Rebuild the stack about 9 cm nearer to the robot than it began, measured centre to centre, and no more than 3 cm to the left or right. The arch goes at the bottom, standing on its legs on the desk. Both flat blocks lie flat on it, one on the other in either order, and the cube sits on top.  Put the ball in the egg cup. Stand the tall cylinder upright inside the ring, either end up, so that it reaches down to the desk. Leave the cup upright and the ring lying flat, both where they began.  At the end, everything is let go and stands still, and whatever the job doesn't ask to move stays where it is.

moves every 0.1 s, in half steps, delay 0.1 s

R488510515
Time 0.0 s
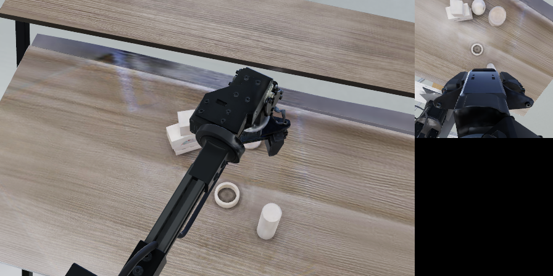C563 R513661324504600504402505481051

R476520525
R463532542495502502500
R458538551494500504500
R457538553
R455538552496500501500
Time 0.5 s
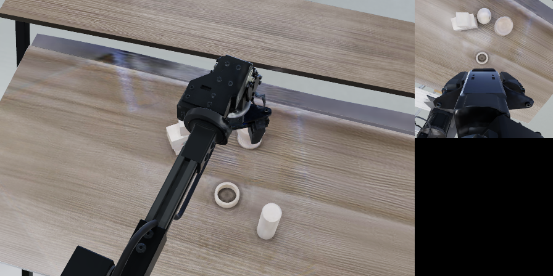C563 R506668333503600503402503481051

R455538554
R455538554495500502500
R455540552
R461540549
R470532536
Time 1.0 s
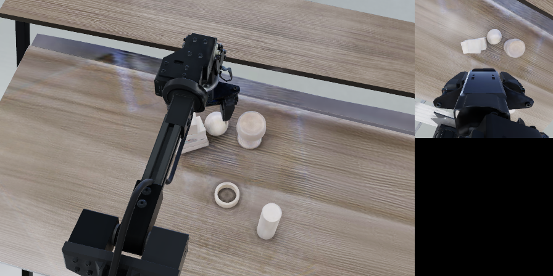C563 R497676346502600502402502482051

R474528529495502502500
R480526525
R482524521
R487516512
R491514507
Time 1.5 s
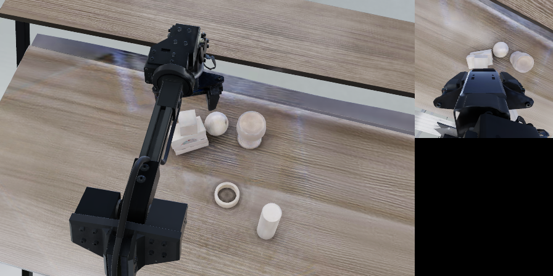C563 R493681352502600500402502482051

R492516505
R492518505497504501500
R492516504
R494514500
R495514496
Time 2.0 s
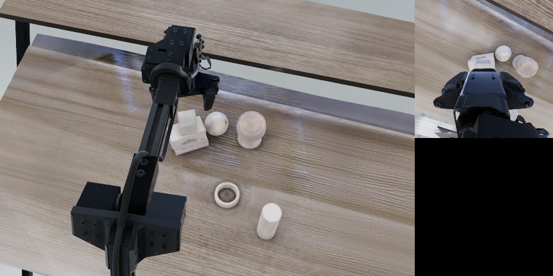C563 R492684354502600500402502483051

R496516494
R496514492
R496510492
R498506495
R498504495
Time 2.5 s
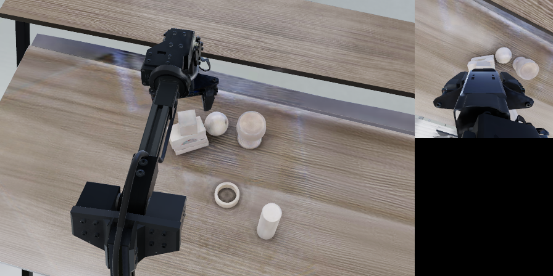C563 R492685354502600501402502483051

R498504495
R498504495
R498504495
R499502496
hold
hold
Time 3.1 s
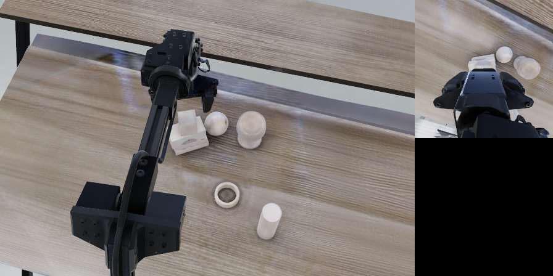C563 R491685354502600501401502483051

hold
R503516499
R505532498
R510540497
R510536497
R509526499
R506520500
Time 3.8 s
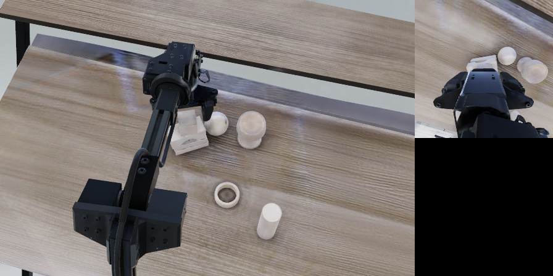C563 R491692353501600500401501483051

R506518500
R504518499
R504512499
R506512500
R506514500
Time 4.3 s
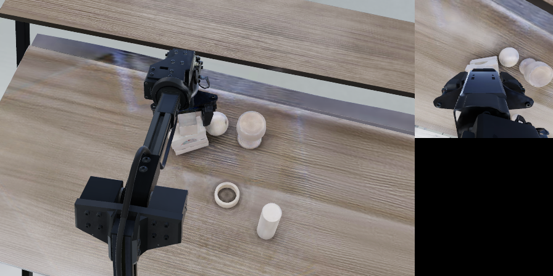C563 R491696353501600500401501483051

R506516500
R506508500499500502460
R506504500499500502460
R506500500500500500463
R508500501500500500473
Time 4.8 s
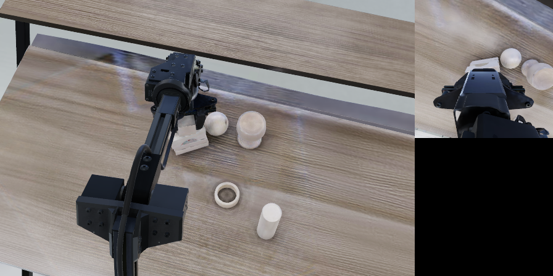C563 R491698353501600500401501484028

R508500501500500500473
R508500501500500500473
R506500500
R504500499
R504500499
R504502499
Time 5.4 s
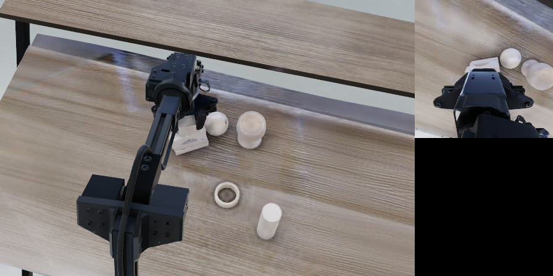C563 R492698353500600500401500484028

R504502499
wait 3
R499480504500504500490
R497458509501508498490
R475454499503522499490
R448458490504534499490
R430474481503532499490
R415494475503526499490
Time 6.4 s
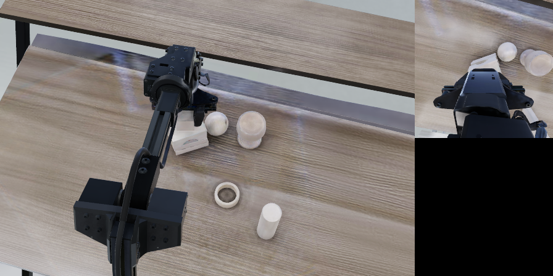C563 R488692352500600499400500508028

R428500482503514499490
R435512487503516499490
R436526489504526499490
R447524489502518501490
R456530492502518501490
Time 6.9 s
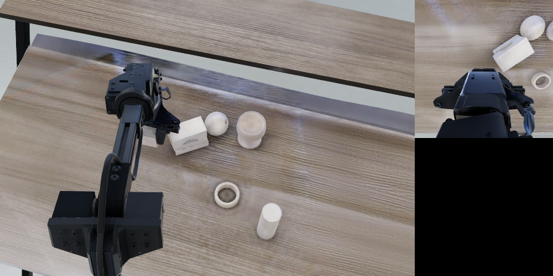C563 R475698347500600498404501528028

R463540495503526499490
R470534493500518500490
R476528495500518500490
R483526500503524499490
R484526498500520500490
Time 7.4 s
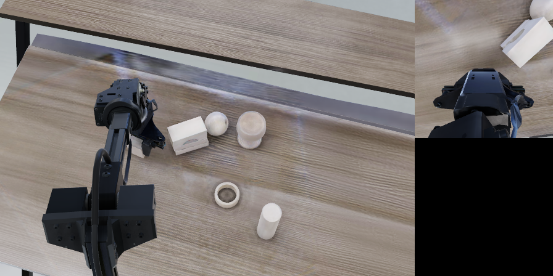C563 R471706347501600499413501549028

R484524496500514500490
R485518499502510501490
R488514498502508501490
R487510500502506501490
R487508500
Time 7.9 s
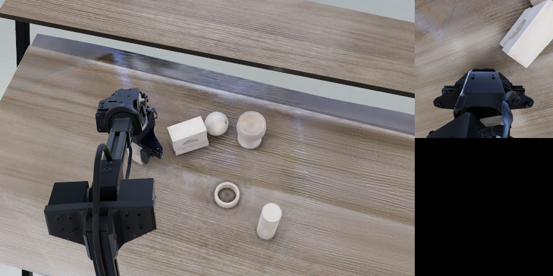C563 R471711347501600499418501558028

R487510500
R487510500
R488506498500500500524
R487500500500500500524
R487498500500500500520
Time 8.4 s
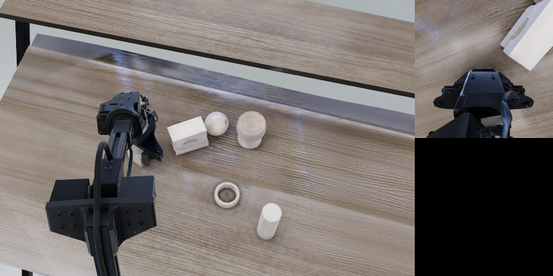C563 R471713346501600499419501558047

R487496500
R487496500
R487496502
R489496500
R494498500
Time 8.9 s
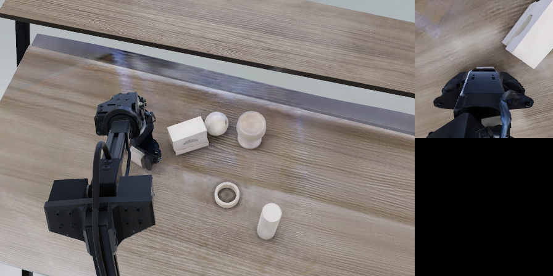C563 R470713346501600499418501558050

R497496501
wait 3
R501482504
R500462511
R500454506502504501500
R501450509504506499500
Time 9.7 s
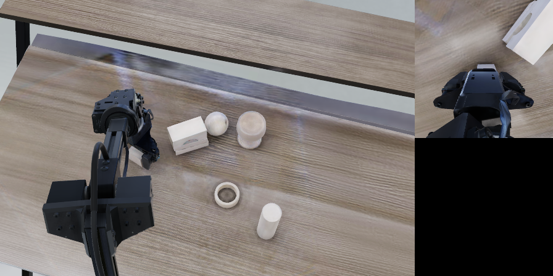C563 R469708347501600498420502559050

R513438505502516501500
R524426505502526501500
R546432513504528499500
R565448520504528499500
R562468516503524499500
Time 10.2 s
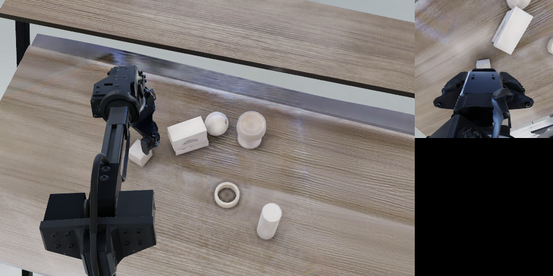C563 R476695349500600498432501573050

R566482518503526499500
R564490517500528500500
R551494512500520500500
R543506510500520500500
R539510510500524500500
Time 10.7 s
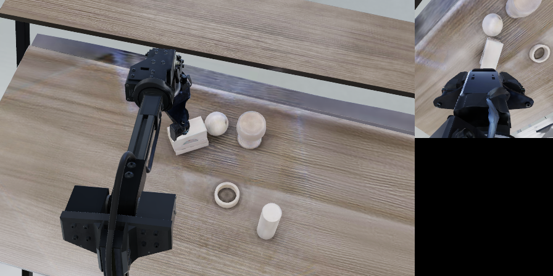C563 R486693352500600500445500583050

R535510509498520499500
R528514504498520499500
R521516501498520499500
R515516501500516500500
R513516500500514500500
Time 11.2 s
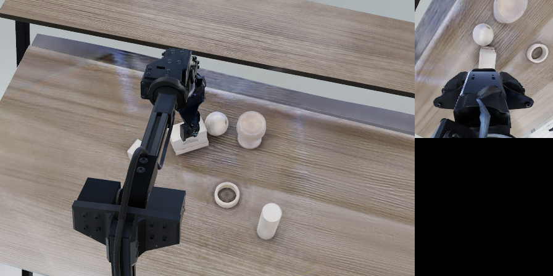C563 R490695353500600499459501591050

R511516498500508500500
R510516497
R508516495
R508512495
R507506498
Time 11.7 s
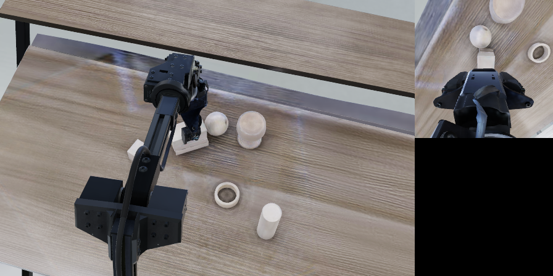C563 R490697353500600500462500593051

R507504498
R507504498
R507504498
R507504498
R506502500
R504502499
hold
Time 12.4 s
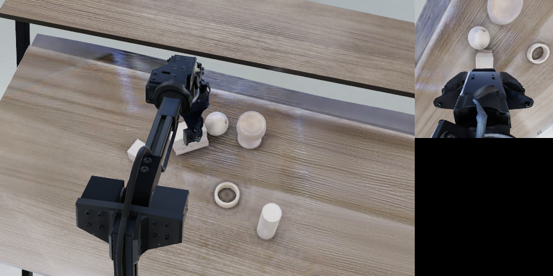C563 R491698352500600500463500593051

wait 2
R500512500
R501522498
R499522497
R499518497
R500514500
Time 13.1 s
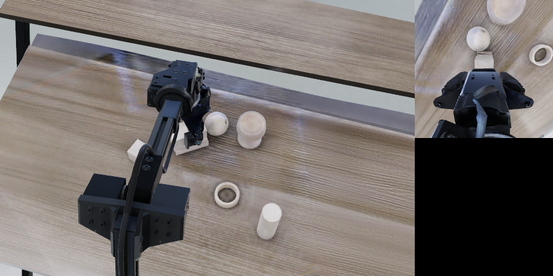C563 R491701353500600500463500593051

R501516498
R501516498
R499516497
R499514497
R500508500498502499460
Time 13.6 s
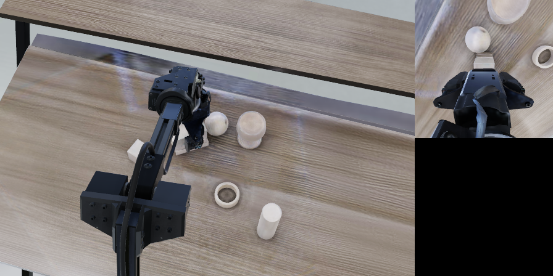C563 R492705353500600500463500593051

R500502500498500499460
R498500499500500500463
R498498499500500500470
R498498499500500500470
R497498501500500500470
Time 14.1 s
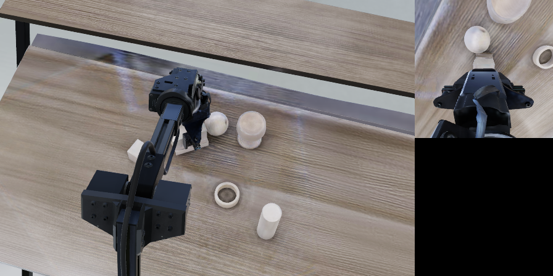C563 R491705352500600498463502593031

R497478501
R499456502
R491468473
R483480449
R484490451
R486500452
R483506449
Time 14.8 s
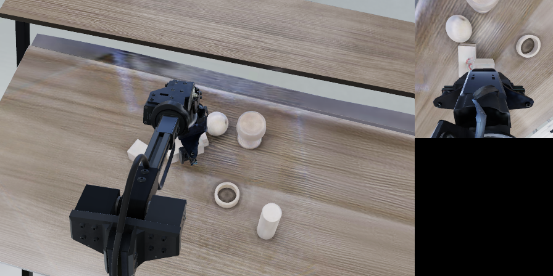C563 R490703342500600498464502593031

R484504458
R488506470
R488510474
R488510474
R488508485
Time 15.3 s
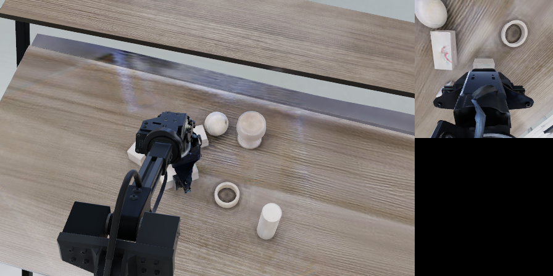C563 R488706333500600498464502593031

R491510490
R492512493
R494510493
R495506496
R494508498
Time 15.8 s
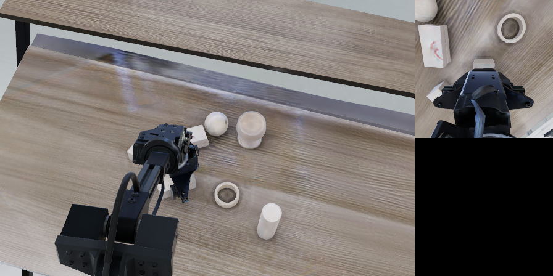C563 R487709331500600499464501593031

R494512498
R494514500
R494510500
R496504499
R496500499
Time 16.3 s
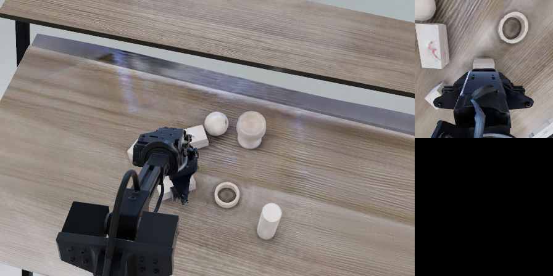C563 R487710331501600499464501593031

R496500501
R496502501
R496500501
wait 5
R498506499
R500514500
R501516498
R499514497
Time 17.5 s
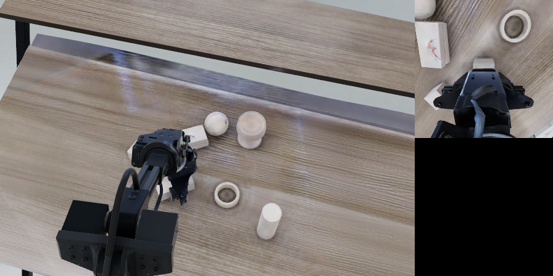C563 R486712331501600500464500593031

R501506498499500502521
R501502498499500502521
R501500498498500499518
hold
hold
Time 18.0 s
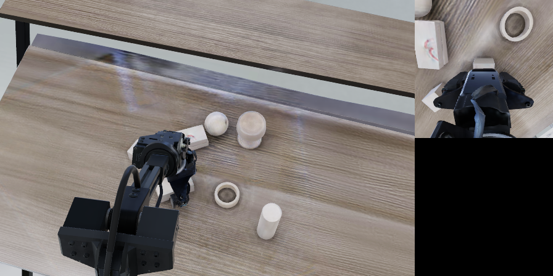C563 R486713331500600500464500593050

hold
R502480505
R503462510
R504458508
R503452510
R507442515
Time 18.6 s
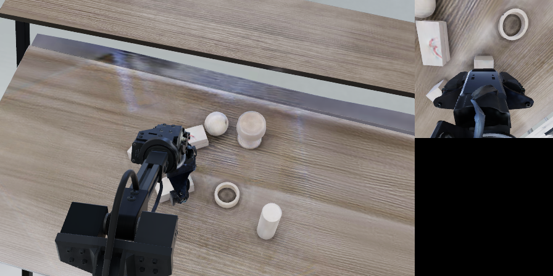C563 R486708331499600497464502593050

R510428525504502499500
R519448547504504499500
R523472566
R520492550
R521512542498504499500
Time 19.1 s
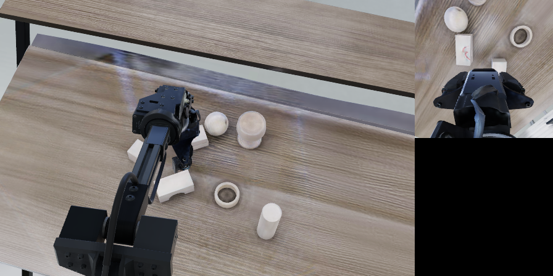C563 R488697342499600501465499594050

R521514546
R519514537
R514518526
R514516526498504499500
R513514524
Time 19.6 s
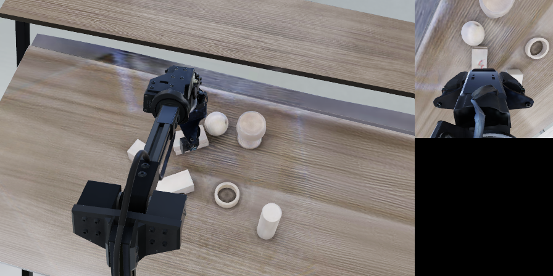C563 R490700351499600501466499594050

R512516515
R512516509
R511516506498504499500
R509510505
R507510498
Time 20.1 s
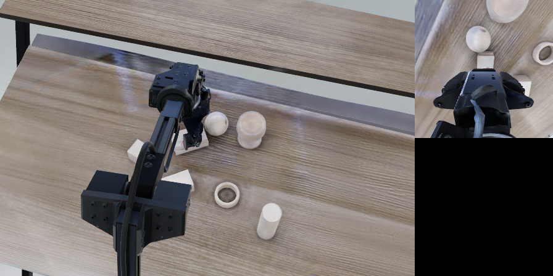C563 R491704353499600499467501594050

R506508496
R507512494
R506506496
R506504496
R506502500
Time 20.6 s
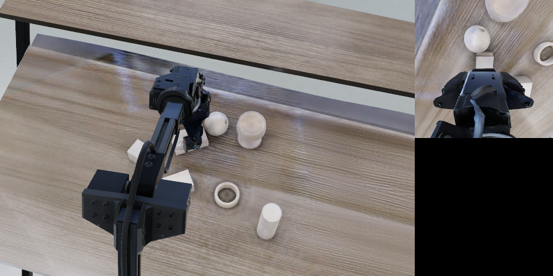C563 R491705353499600499467500594050

R508500501
R508500501
R506500500
R504500499
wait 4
R501508498
R500516500
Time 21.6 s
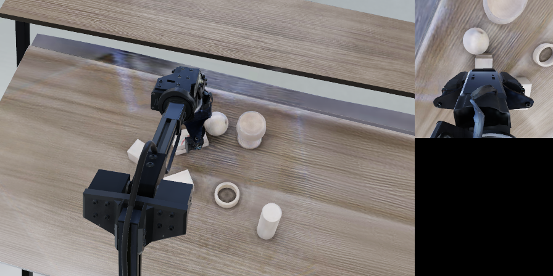C563 R492705353499600500468500595051

R500518500
R499516497
R499514497
R499514497
R501516498
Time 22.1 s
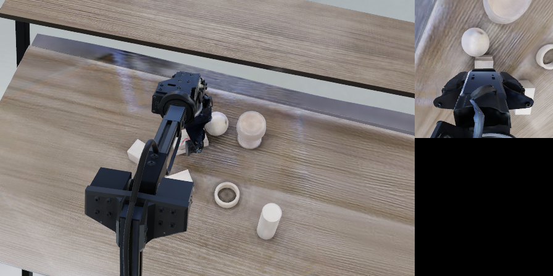C563 R492709353499600500468500595051

R499512497498500499460
R500504500498500499460
R498500499500500500463
R500500500500500500473
R498500499500500500473
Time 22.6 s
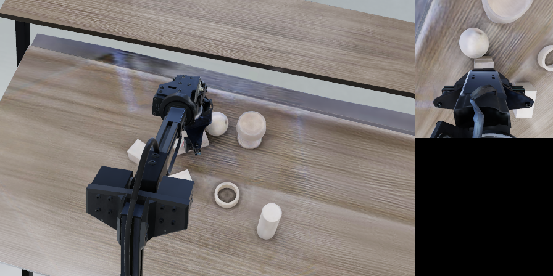C563 R492710353500600499468500595028

R498500499500500500473
R495478502
R492456504
R487452478500498500490
R481452453
R484462456503496499490
R480470454503494499490
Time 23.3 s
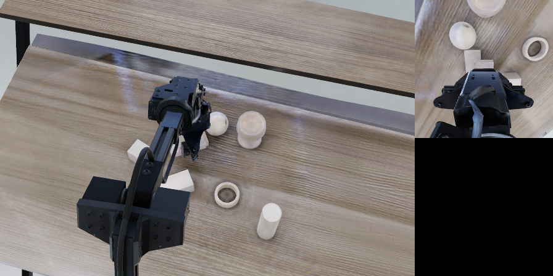C563 R491703345500600497469503595028

R480478450504494499490
R484480462504494501490
R487486472502494501490
R487492472
R486494474503494499490
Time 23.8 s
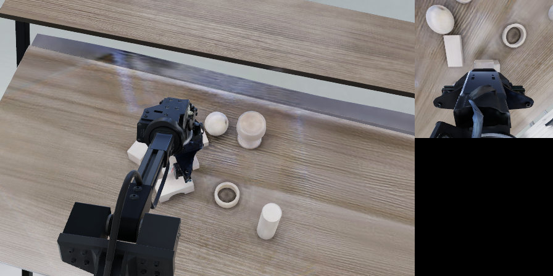C563 R488701335500600497468503595028

R487498483504494499490
R490502488504494501490
R491504490502494501490
R492504493
R492504497
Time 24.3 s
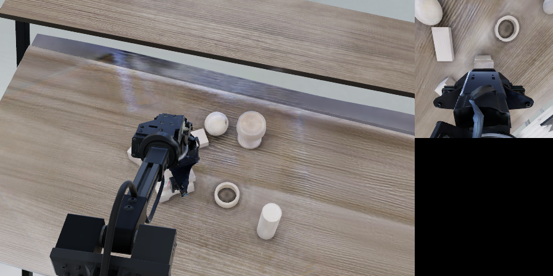C563 R487703331500600498467502594028

R494508500
R496510501
R494506500
R494502500
R494502500
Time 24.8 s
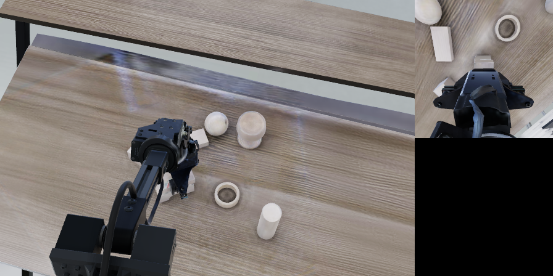C563 R487704331500600499466501594028

R494502500
R494500500
R496500501
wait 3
R497506501
R497512501
R497516501
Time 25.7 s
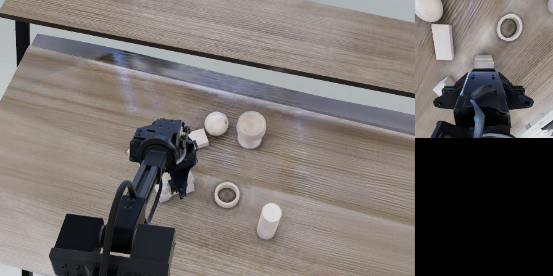C563 R486705331500600500464500593029

R498512499
R500506500500500500524
R500502500500500500524
R500502500500500500520
hold
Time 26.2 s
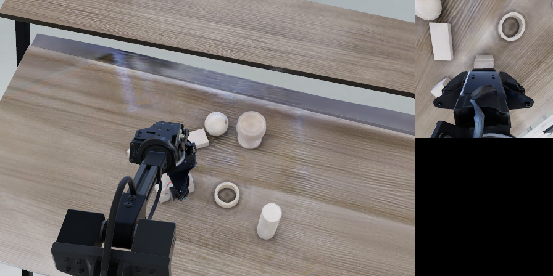C563 R486706331500600500464501593050

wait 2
R502480505
R503458510
R506444519
R509436527
R519458547
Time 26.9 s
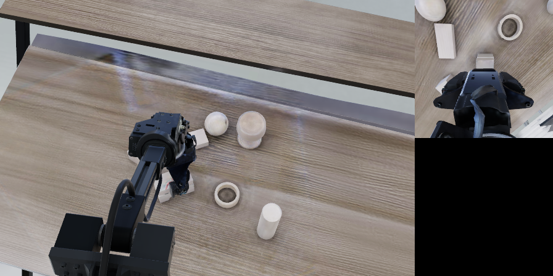C563 R486700333500600498464502593050

R525484567
R521500554500504500500
R523520547496504501500
R523526549
R520522537
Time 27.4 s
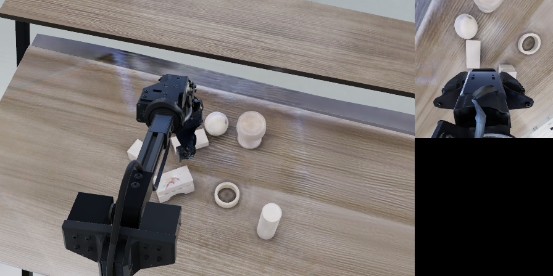C563 R489699348500600501463499593050

R516526525
R515524523
R513524522497504501500
R512522513
R511520506
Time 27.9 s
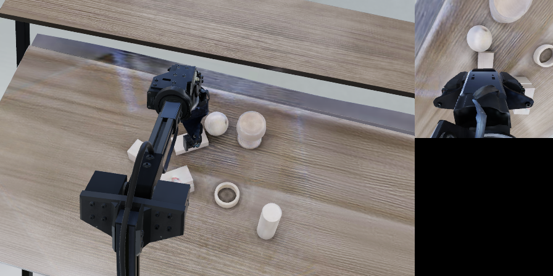C563 R491705353500600499463501593050

R510516502
R510512502
R510508502
R508510496
R507510494
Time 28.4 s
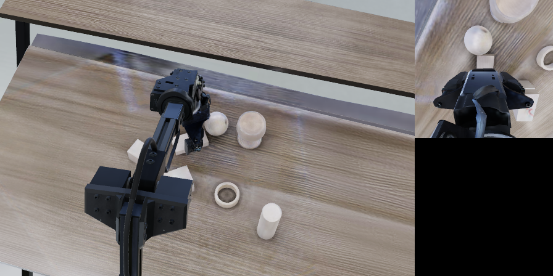C563 R491708354500600499464501593050

R508506495
R508502496
R506498500
R509498499
R509498499
R509498499
R506498500
